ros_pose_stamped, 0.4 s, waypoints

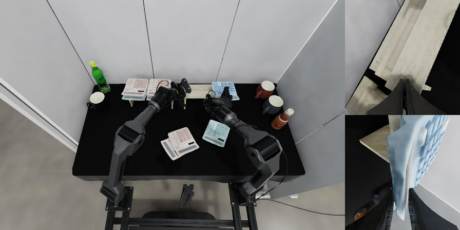R 428 -265 172, 62 -52 -59, 67 -3 74, 17. L 494 -33 132, 51 -44 -74, -85 -40 -35, 0. Camera -128 41 985, 50 -1 -87, -3 -100 -1
right_pose: {position: {x: 0.4281, y: -0.2653, z: 0.1723}, orientation: {x: 0.711, y: 0.536, z: 0.101, w: 0.443}}
right_gripper: {position: 0.0169}
left_pose: {position: {x: 0.4938, y: -0.0329, z: 0.1321}, orientation: {x: 0.756, y: -0.546, z: 0.361, w: 0.030}}
left_gripper: {position: 0.0000}

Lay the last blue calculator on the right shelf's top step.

right_pose: {position: {x: 0.4329, y: -0.2631, z: 0.1615}, orientation: {x: 0.712, y: 0.532, z: 0.106, w: 0.446}}
right_gripper: {position: 0.0000}
left_pose: {position: {x: 0.4918, y: -0.0316, z: 0.1193}, orientation: {x: 0.761, y: -0.548, z: 0.346, w: 0.031}}
